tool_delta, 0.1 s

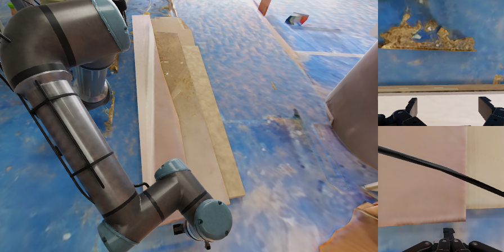R 85 713 136, -3 99 14, 98 0 21, 0. L -313 593 1172, 12 99 2, -21 0 98, 88. Camera 755, 9 78 62, 99 -11 0

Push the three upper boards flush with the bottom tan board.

R508499504500500500501 L500500500500500500499
